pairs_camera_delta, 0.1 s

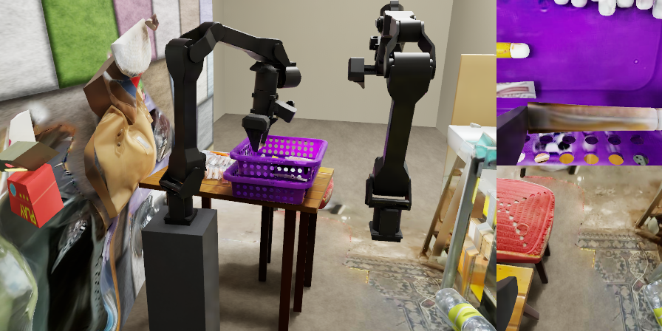R 361 -216 1222, 12 40 91, 99 6 -16, 86. L 30 -58 1192, -9 94 32, -26 29 -92, 75. Camera 456, 0 -95 -32

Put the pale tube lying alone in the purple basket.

R: rotation rx=+0.0 ry=+0.0 rz=+0.0 | L: position x=+5 y=+40 z=+12 rotation rx=+0.3 ry=+0.4 rz=+0.1 grip=-40
